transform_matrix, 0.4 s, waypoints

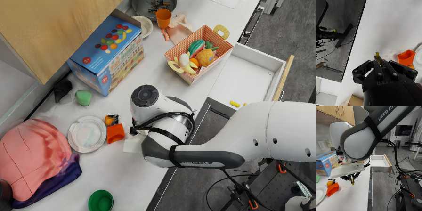R 583 287 59, 0 1 -100, 73 68 1, 11. Camera 348 439 906, 34 -29 -89, -65 -76 0
matrix: -0.678 0.735 0.000 0.583 0.735 0.678 0.011 0.287 0.008 0.008 -1.000 0.059; gripper: 0.011

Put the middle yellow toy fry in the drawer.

matrix: -0.820 0.572 -0.004 0.564 0.572 0.820 -0.002 0.211 0.002 -0.004 -1.000 0.125; gripper: 0.000
